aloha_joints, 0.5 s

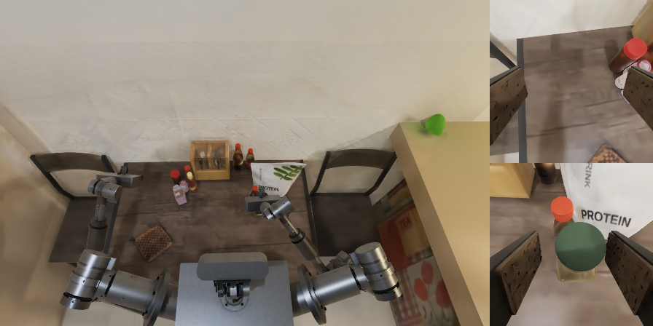R joints 120 -109 -107 -111 -11 98 34, 430 -114 194, 65 5 -76, 6 -100 -1, 50. L joints 68 96 -100 -118 -13 98 -10, 510 463 253, 60 -8 -80, -13 -99 1, 78. Camera -159 -11 1397, 54 -3 -84, -3 -100 1
[1.193, 1.681, -1.743, -2.064, -0.233, 1.712, -0.167, 1.00, 2.100, -1.907, -1.875, -1.941, -0.193, 1.713, 0.585, 0.64]

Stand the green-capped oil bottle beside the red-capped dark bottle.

[1.193, 1.683, -1.739, -2.062, -0.231, 1.707, -0.165, 1.00, 2.099, -1.905, -1.874, -1.936, -0.191, 1.710, 0.586, 0.00]
